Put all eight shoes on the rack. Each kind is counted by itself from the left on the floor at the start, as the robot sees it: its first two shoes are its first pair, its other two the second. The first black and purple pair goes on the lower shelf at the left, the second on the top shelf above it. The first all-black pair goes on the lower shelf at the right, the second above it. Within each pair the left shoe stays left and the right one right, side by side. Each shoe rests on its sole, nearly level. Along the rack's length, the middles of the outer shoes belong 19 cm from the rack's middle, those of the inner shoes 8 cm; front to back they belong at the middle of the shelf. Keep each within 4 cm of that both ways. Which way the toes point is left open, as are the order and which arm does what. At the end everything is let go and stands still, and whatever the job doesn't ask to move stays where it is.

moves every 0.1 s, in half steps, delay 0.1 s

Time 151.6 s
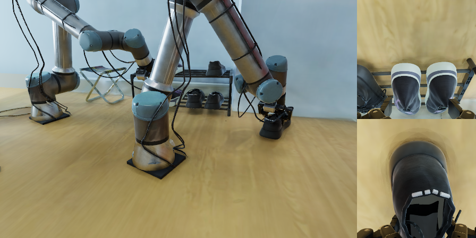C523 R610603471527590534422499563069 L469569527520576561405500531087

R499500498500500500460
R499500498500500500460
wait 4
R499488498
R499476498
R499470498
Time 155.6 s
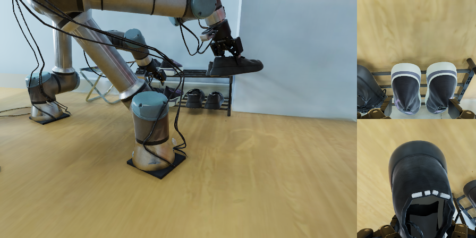C523 R552535469544589513447514583069 L469569527520576561405500531087

R419462471500508493490
R453480483501506497490
R476490489
R490496495
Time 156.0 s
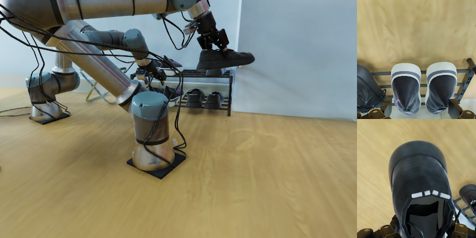C523 R541529466548587511451516586070 L469569527520576561405500531087

R496498498
hold
hold
R504494517500494500490
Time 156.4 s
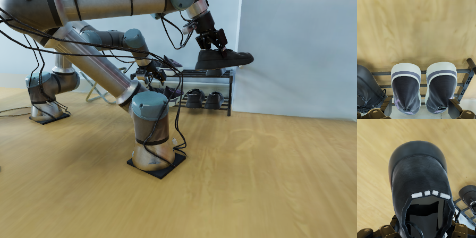C523 R540529465548587511452516586070 L469569527520576561405500531087

R511486562503482501490
R516480631504462502490
R513478715506442506490
R496484796508422509490
R490492752507434507490
